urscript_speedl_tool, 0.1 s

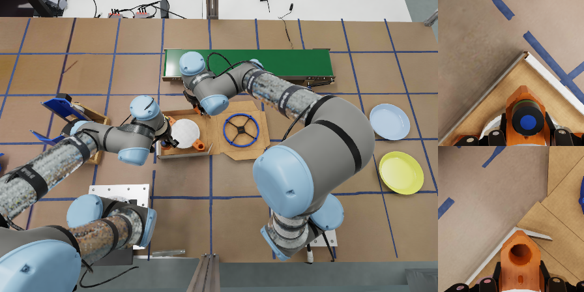R -76 898 456, 1 100 0, 74 0 -67, 39. L -199 901 312, 1 100 0, -76 1 65, 39. Camera 987, 1 95 31, 100 -1 0

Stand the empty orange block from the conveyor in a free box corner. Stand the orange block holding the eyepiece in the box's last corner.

speedl(in_tool([0.009, 0.005, -0.001, -0.01, 0.00, 0.03]), a=5) # right
rq_move(255) # right
speedl(in_tool([-0.004, 0.002, -0.002, 0.00, 0.00, 0.00]), a=5) # left
rq_move(255) # left
